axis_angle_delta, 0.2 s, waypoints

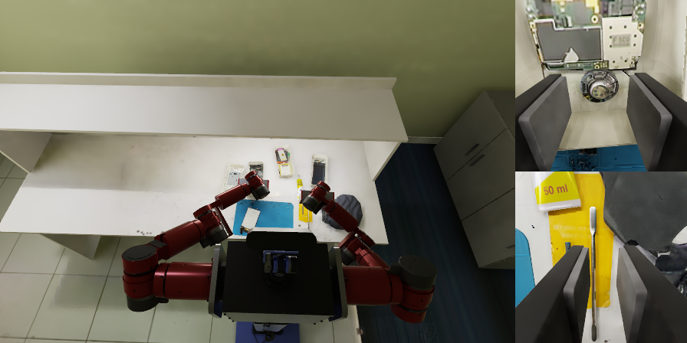R 450 -206 72, 21 -1 -98, -5 -100 0, 17. L 538 85 32, 26 -4 -97, -5 -100 3, 37. Camera -160 43 1329, 53 2 -85, 3 -100 -1

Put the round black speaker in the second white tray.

right position: 0.0 0.0 0.0; rotation: 0.75 -0.02 -0.66 0.6; gripper: 1.5
left position: 0.0 -0.1 -0.4; rotation: 0.30 -0.95 -0.08 0.6; gripper: 3.1
